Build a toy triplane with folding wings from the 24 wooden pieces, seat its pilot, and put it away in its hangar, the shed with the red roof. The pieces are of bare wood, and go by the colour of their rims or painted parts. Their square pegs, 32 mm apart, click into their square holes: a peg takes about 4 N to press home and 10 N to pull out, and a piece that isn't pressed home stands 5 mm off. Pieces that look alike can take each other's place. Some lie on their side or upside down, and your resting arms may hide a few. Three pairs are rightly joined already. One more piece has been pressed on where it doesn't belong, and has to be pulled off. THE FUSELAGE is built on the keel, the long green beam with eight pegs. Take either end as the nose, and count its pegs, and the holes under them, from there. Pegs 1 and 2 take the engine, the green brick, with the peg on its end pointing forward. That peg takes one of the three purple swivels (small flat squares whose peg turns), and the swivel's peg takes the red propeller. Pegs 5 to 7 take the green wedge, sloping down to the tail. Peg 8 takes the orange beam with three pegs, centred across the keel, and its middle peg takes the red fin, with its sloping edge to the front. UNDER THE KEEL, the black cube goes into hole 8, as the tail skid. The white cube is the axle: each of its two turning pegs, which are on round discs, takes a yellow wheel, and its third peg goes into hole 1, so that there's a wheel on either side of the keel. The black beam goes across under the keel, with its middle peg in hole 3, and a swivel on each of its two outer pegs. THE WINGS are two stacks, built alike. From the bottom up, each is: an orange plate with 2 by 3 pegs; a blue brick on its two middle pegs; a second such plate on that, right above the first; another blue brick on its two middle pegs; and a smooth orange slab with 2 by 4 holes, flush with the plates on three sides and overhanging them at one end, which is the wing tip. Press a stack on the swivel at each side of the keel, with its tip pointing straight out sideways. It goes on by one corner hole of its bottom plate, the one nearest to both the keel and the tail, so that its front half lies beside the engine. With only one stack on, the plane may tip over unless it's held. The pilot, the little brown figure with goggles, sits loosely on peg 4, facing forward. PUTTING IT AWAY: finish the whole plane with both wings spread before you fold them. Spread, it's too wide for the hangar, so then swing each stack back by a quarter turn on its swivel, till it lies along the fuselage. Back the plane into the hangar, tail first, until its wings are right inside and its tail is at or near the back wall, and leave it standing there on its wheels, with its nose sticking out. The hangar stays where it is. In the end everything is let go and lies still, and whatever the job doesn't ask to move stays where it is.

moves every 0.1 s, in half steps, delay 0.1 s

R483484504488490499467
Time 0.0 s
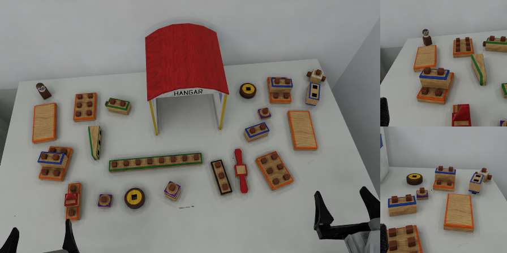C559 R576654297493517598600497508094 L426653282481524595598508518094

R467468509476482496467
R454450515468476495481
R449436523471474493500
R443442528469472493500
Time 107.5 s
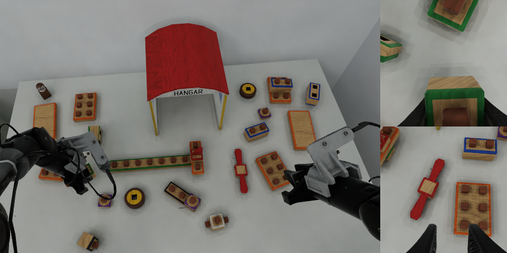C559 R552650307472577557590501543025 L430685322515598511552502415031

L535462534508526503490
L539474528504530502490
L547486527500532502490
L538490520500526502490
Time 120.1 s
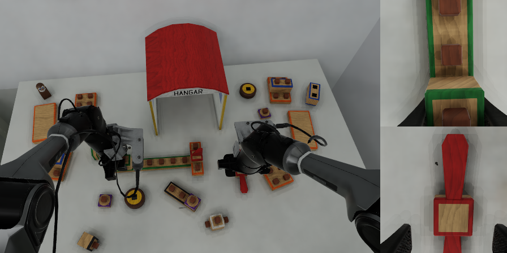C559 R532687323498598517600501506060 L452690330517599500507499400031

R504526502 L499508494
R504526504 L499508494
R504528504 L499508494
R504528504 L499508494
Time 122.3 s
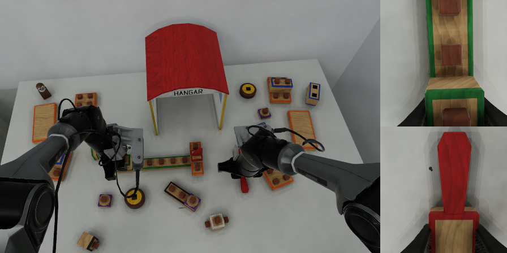C559 R533693324498598517600501506031 L452690330517599500507499400031

L499508494
L499508494
L499508494
L499508494
L499508494
L499508494
L499508494
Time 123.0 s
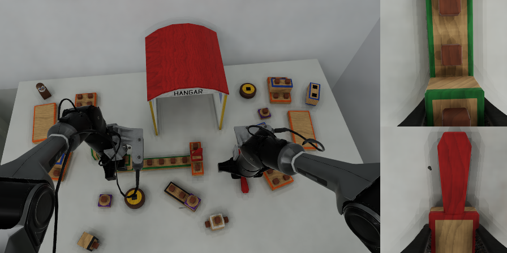C559 R533693324498599517600501505031 L452690330517599500507499400031

L499508494
R508470501 L499508494
R516442500 L499508494
R537424508500494500490 L499508494
R558420518500492500490 L499508494
R567440535498490498490 L499508494
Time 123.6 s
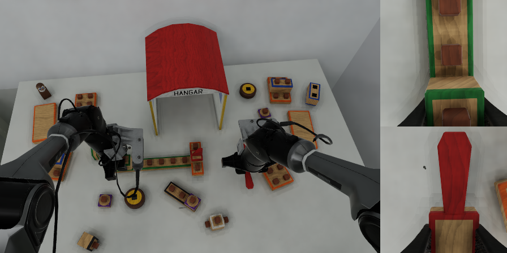C559 R536684325498598517600501507031 L452690330517599500507499400031

R563456549498490498490 L499508494
R553472550498490498490 L499508494
R544486559496490500490 L499508494
R539500566494490499490 L499508494
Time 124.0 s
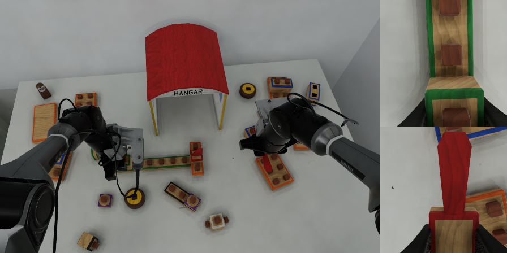C559 R546676333498598518599500511031 L452690330517599500507499400031

R537508570494490499490 L499508494
R534514574496492500490 L499508494
R530516578498492502490 L499508494
R524516575500494502490 L499508494
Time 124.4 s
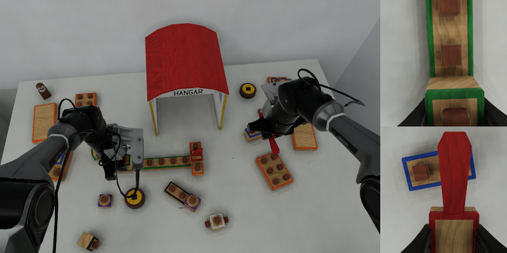C559 R552676345498599515599500516031 L452690330517599500507499400031

R517512552 L499508494
R512510543 L499508494
R510508539502496502490 L499508494
R510506539 L499508494
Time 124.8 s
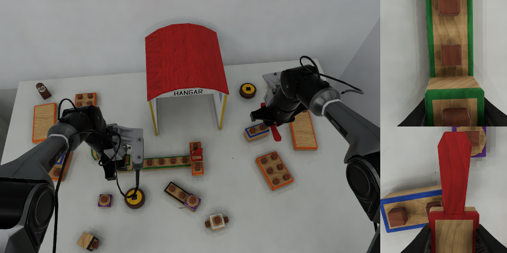C559 R554679355497599515598500518031 L452690330517599500507499400031

R511504533 L499508494
R507502527 L499508494
R506500523 L499508494
R506498521502498504490 L499508494
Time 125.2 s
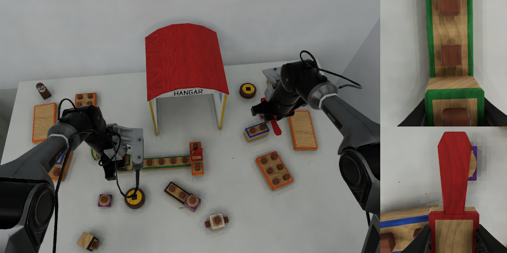C559 R556681360497599515598500520031 L452690330517599500507499400031

R506498521 L499508494
R506496521 L499508494
R504496519504500502490 L499508494
R503494512 L499508494
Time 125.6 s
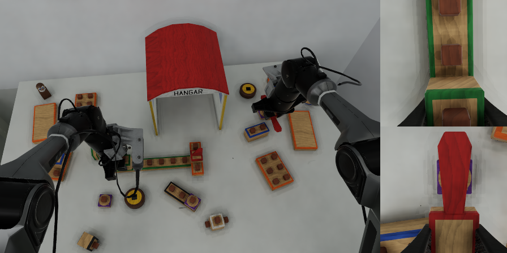C559 R557682363497599515598500520031 L452690330517599500507499400031

R501494506 L499508494
R501492506 L499508494
R499492506 L499508494
R501492506 L499508494
R501492506 L499508494
R501492506 L499508494
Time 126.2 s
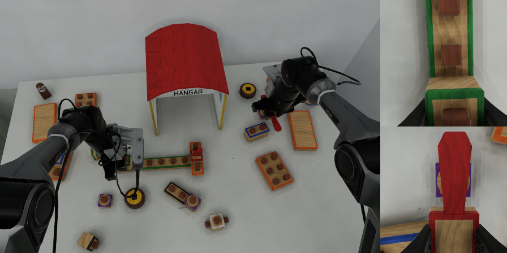C559 R557682363497599515598500520031 L452690330517599500507499400031

R499492506 L499508494
R498492504 L499508494
R498492504 L499508494
R498494504 L499508494
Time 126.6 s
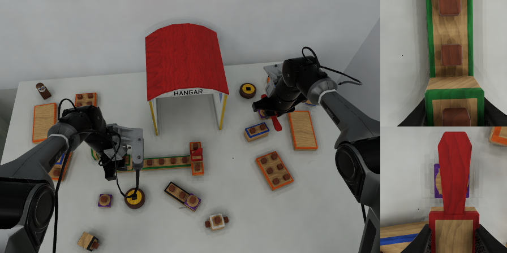C559 R557682364496599515598501520031 L452690330517599500507499400031

R500494502 L499508494
R500494502 L499508494
R500496500 L499508494
L499508494
L499508494
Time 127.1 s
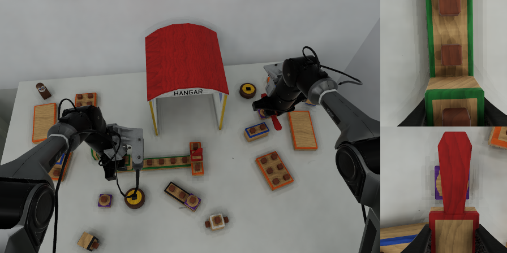C559 R557681364496599516598501520031 L452690330517599500507499400031

L499508494
L499508494
L499508494
R499504512 L499508494
R496508524 L499508494
R495510528 L499508494
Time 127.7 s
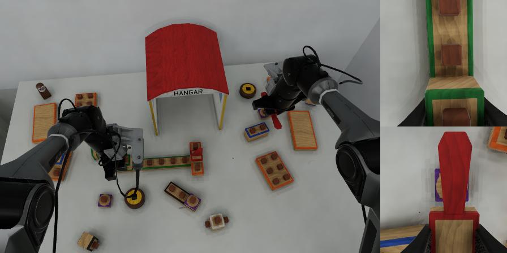C559 R557680365495598518598501520031 L452690330517599500507499400031

R496518520 L499508494
R499520514494498497490 L499508494
R499518512494498497490 L499508494
R499514506 L499508494
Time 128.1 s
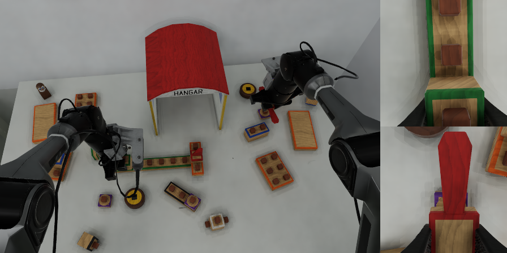C559 R556681370495598519598501521031 L452690330517599500507499400031

R500518500 L499508494
R500522496 L499508494
R501524494 L499508494
R501520494 L499508494
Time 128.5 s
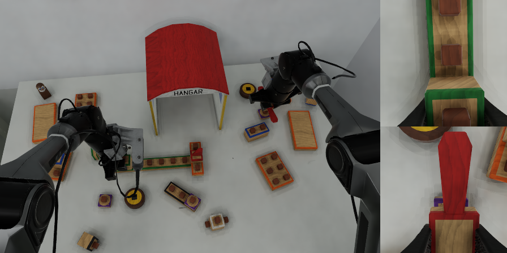C559 R556683371495598518598501521031 L452690330517599500507499400031

R500518496 L499508494
R501518494 L499508494
R501518494 L499508494
R501516494 L499508494
R501516494 L499508494
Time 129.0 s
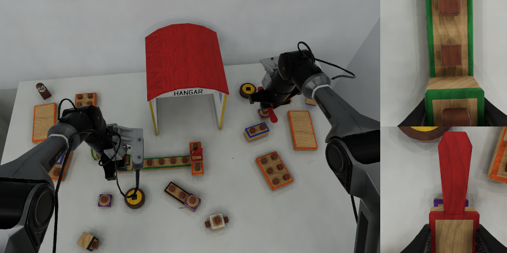C559 R556683371495598518598501521031 L452690330517599500507499400031

R500514496 L499508494
R500510496 L499508494
R500504498 L499508494
L499508494
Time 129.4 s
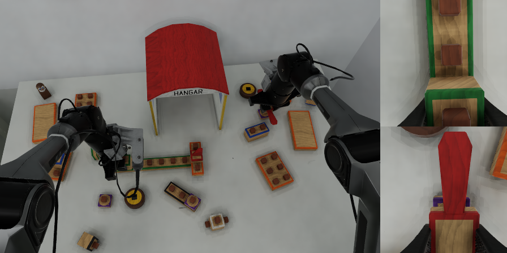C559 R556685370496598517598501521031 L452690330517599500507499400031

L499508494
L499508494
L499508494
L499508494
R500504500 L499508494
R500508500 L499508494
R500510500 L499508494
R500512500 L499508494
R500510500 L499508494
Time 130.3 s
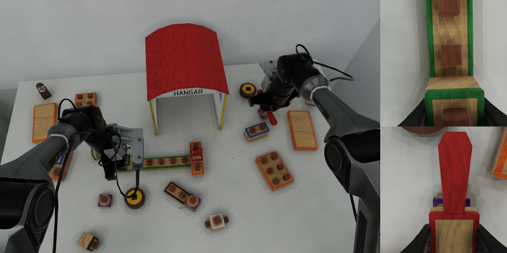C559 R556686370496598517598501521031 L452690330517599500507499400031

R500508500 L499508494
R500508500 L499508494
R500508500 L499508494
R500506500 L499508494
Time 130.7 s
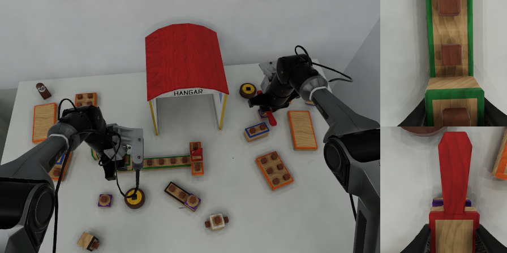C559 R556687371496598517598501521031 L452690330517599500507499400031

R500504500 L499508494
L499508494
L499508494
L499508494
L499508494
L499508494
L499508494
R500504498 L499508494
R500506498 L499508494
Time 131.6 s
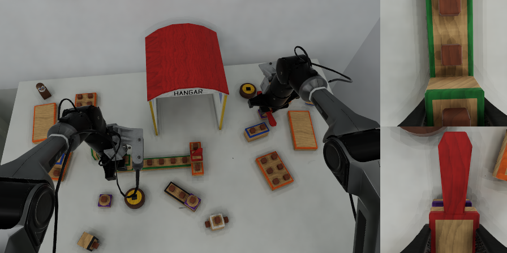C559 R556687371496598517598501521031 L452690330517599500507499400031

R500510496 L499508494
R500514496498500500490 L499508494
R501518494 L499508494
R501514494 L499508494
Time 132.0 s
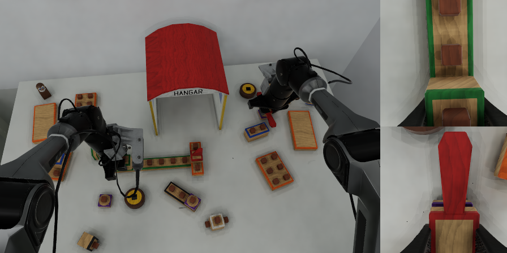C559 R556688370496598517598501521031 L452690330517599500507499400031

R501520492496500500490 L499508494
R501522490494500499490 L499508494
R501522492494500499490 L499508494
R501526488492500499490 L499508494
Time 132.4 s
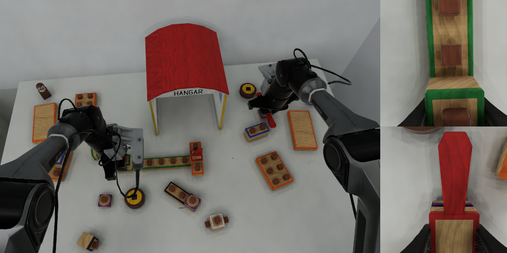C559 R556689370496598517598501521031 L452690330517599500507499400031

R501530486490500499490 L499508494
R502530484490500499490 L499508494
R504532482490500499490 L499508494
R504538480488500499490 L499508494
R504538480488500499490 L499508494
R504542478486500499490 L499508494
R505548474484500498490 L499508494
R505548474484500498490 L499508494
R505552470482502498490 L499508494
R505558468480502498490 L499508494
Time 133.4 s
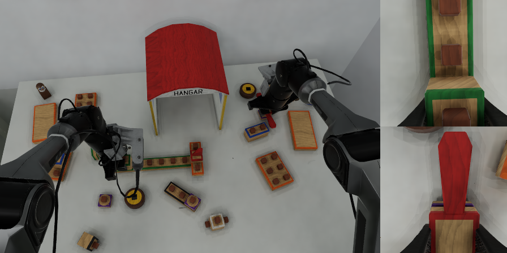C559 R556689370496598517598501521031 L452690330517599500507499400031

R505558468480502498490 L499508494
R506562464480502498490 L499508494
R500500500500500500490 L499508494
L499508494
R500508496 L499508494
R500508496 L499508494
R500500498500502500490 L499508494
R500494502 L499508494
R500494500 L499508494
R500496500 L499508494
R500496500 L499508494
R500496500 L499508494
R500496500 L499508494
R500496500 L499508494
R500496500 L499508494
R500496500 L499508494
R500496500 L499508494
L499508494
L499508494
L499508494
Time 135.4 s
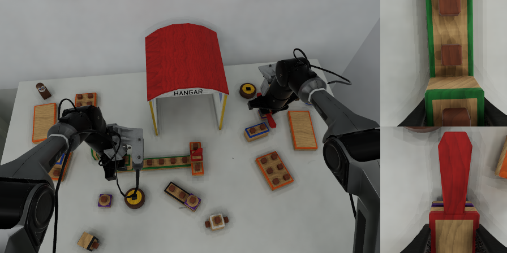C559 R556689370496599517598501521031 L452690330517599500507499400031

L499508494
R499470490 L499476488498496500490
R498442478 L500446480498492500490
R495432455498498502490 L500442462496484500490
R495432437 L501440448498478500490
R495452431496498502490 L501450450498476500490
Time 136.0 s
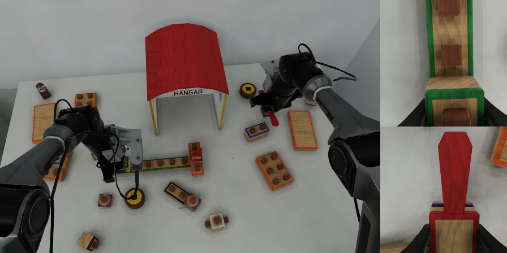C559 R556681367496599517598501521031 L452686326516599498511496401031

R488468422496496504490 L503462448498474500490
R484474418497496506490 L503468450498470500490
R481476414499496508490 L503470448500468500490
R486484444501498506490 L503476470502476498490
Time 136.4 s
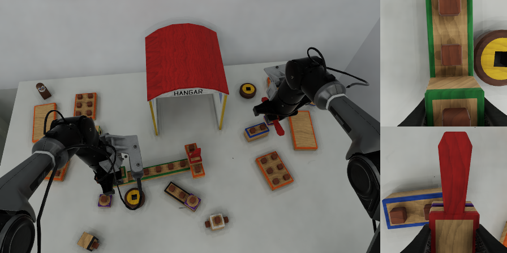C559 R555674354495599515597501523031 L452681316516599497525493403031

R473484453507496509490 L503478476504476498490
R459482449511496513490 L503478474506472499490
R452478443512494515490 L503476468504468498490
R439474447518494520490 L505476468506464497490
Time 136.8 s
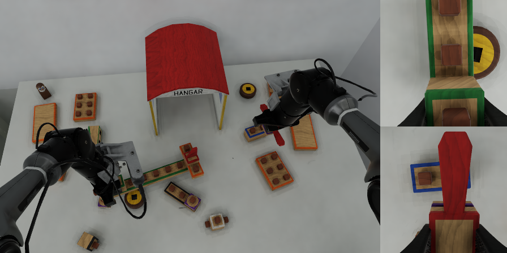C559 R551669345491598518596504526031 L451679309516599499538493408031

R432472457522492522490 L505478470506462497490
R433474467522494522490 L504480476507464495490
R430472473524494525490 L506480481509464495490
R426472476525496527490 L506478483509462493490
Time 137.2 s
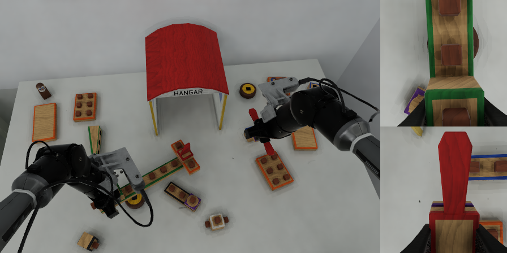C559 R541663337480594529594510532031 L451677302516599504554494416031

R431476483524496525490 L507480487509466493490
R429472485523496527490 L507480491509464493490
R427470484523496529490 L507480493511464491490
R433472487521498528490 L506482497511466491490
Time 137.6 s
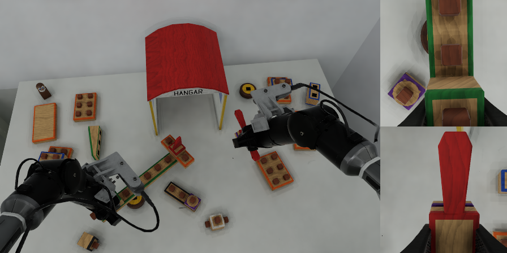C559 R531657332468586539591517538031 L452674298517598509567495426031

R431468487521498530490 L506480499511466491490
R427464484523498533490 L508480501511464489490
R433466487521498530490 L508480505511466489490
R433464483521498532490 L507480507513466489490
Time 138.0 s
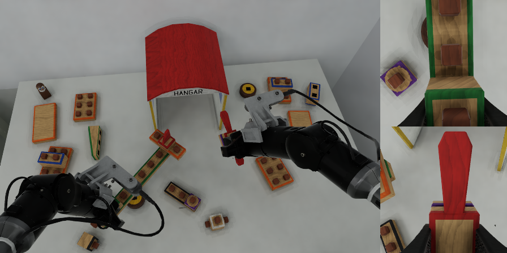C559 R520651326455576546586525544031 L452672295518597516579495439031

R432460481521498534490 L507478509513464487490
R437462483521500532490 L507478513513466487490
R438460477521500534490 L506476515513466487490
R438458473518500536490 L508476517516466486490
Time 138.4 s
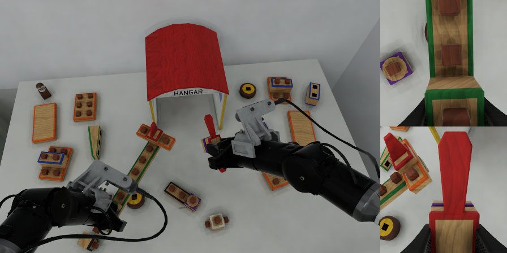C559 R510646320442565550580533550031 L453670293519596522588493453031

R442460474516502536490 L508476519516468486490
R447460470516502538490 L508474521516468486490
R447458464516502540490 L508472523516468484490
R453460465514502538490 L507472525516468484490
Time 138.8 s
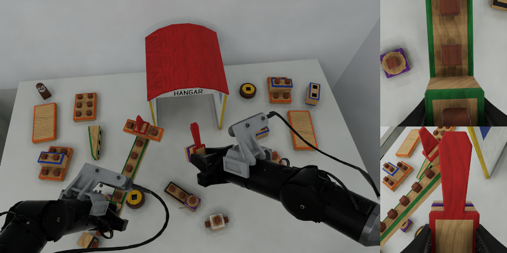C559 R501640312431551551572542555031 L454667292521593530594489467031

R458462459514504540490 L507472527516468482490
R463464454512506541490 L509470529516466480490
R472470461512506537490 L509470529516470482490
R486480460510510535490 L511466531516466478490
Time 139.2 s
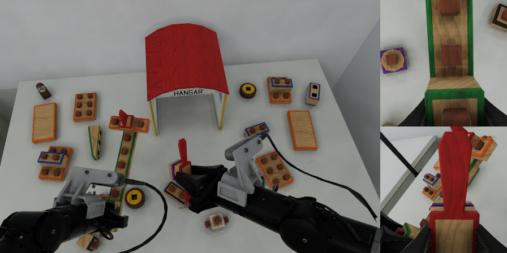C559 R494636300421535550561553559031 L455665291523590536597483482031

R493488453512512537490 L513462533519462476490
R508508465511520533490 L514458536519460472490
R522524484511528527490 L516456538517458468490
R514532518512530517490 L514454540517460468490
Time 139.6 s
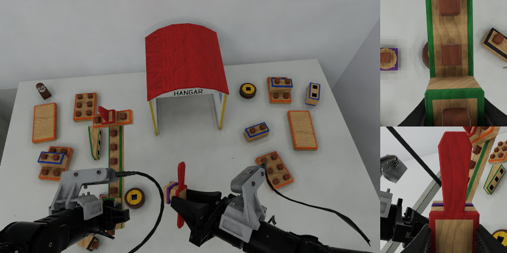C559 R493636289417520552552562559031 L457661292526586544596471500031

R502538540515528510490 L518454540518460466490
R494528538514520503490 L520454542516462463490
R495514526514512501490 L522452542514462463490
R496502516514506499490 L521452544514464463490
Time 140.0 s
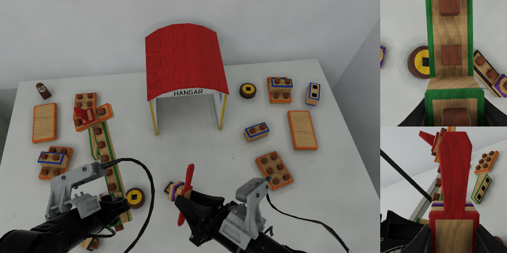C559 R494641292423516562555565552031 L459658293530580551588456519031

R497500514514504499490 L525452545512464461490
R497500512514504497490 L525454547512466461490
R497500512514504497490 L527454547510466461490
R499496510512504499490 L529456547508466461490
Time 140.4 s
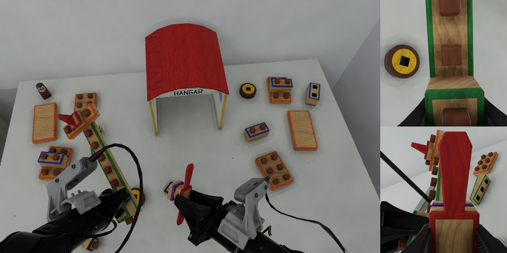C559 R493642292424516563556564552031 L463654295534575556573441535031

R501492508510504501490 L531458548506466460490
R501492506508502501490 L533460552504468460490
R502496504 L534462556502470462490
L536462560502470462490
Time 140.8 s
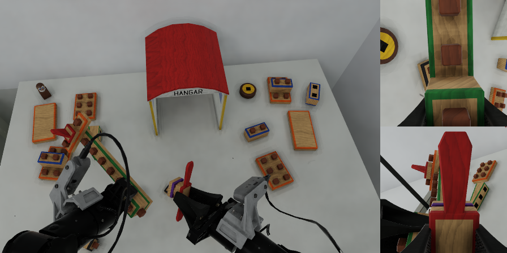C559 R493641294424512564557562555031 L467653297538571559552431551031

L536460560504472464490
L530462555507478471490
L527464553508482477490
L523464553510486483490
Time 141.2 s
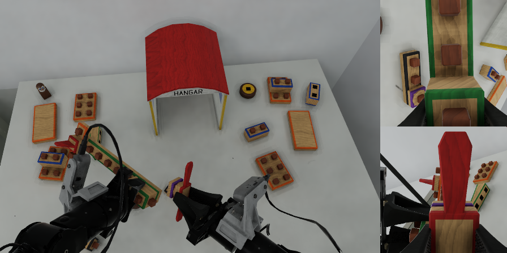C559 R493641293424512564557561555031 L472652300541569559533428561031

L523464553510486483490
L521466552512488485490
L521466550512488485490
L521466550512488485490
